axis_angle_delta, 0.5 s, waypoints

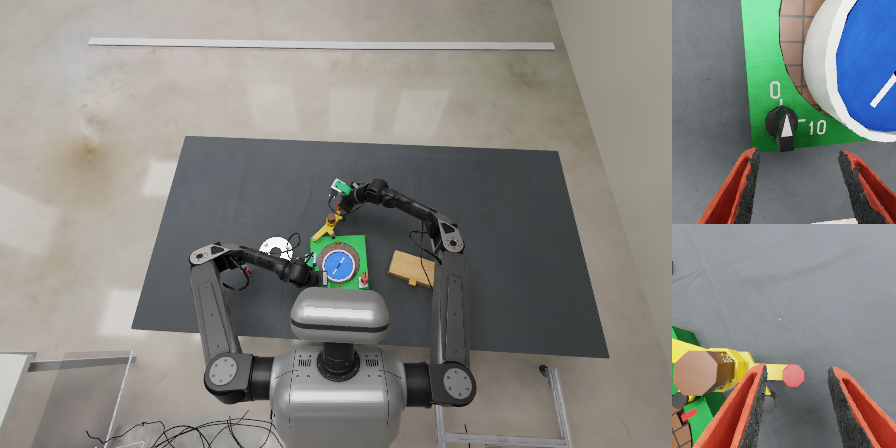R 594 5 155, 26 51 -82, 89 -45 0, 38. L 288 84 113, 11 -20 -97, 6 -98 21, 50. Camera 78 5 1225, 37 1 -93, 3 -100 0

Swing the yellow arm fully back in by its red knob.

right position: -0.1 0.1 -5.4; rotation: -0.47 0.75 0.46 0.2; gripper: 3.8
left rotation: 0.90 -0.39 0.18 0.1; gripper: 5.0
